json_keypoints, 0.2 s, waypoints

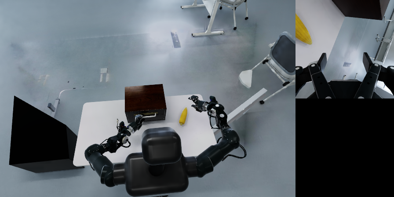R 534 -352 223, 69 41 -60, 48 37 80, 73. L 474 45 140, 72 -64 -27, 34 0 94, 47. Camera -164 31 1378, 55 -3 -83, -9 -100 -3
{"right": {"points": [451.6, -401.3, 294.8, 511.5, -369.4, 185.5, 556.4, -335.4, 259.6]}, "left": {"points": [387.2, 121.8, 171.9, 485.1, 44.9, 171.1, 462.2, 45.1, 108.7]}}

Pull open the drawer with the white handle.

{"right": {"points": [451.5, -401.3, 294.8, 511.8, -369.1, 186.0, 556.1, -335.6, 259.2]}, "left": {"points": [391.4, 118.4, 173.6, 481.0, 40.8, 152.1, 473.5, 40.9, 131.5]}}
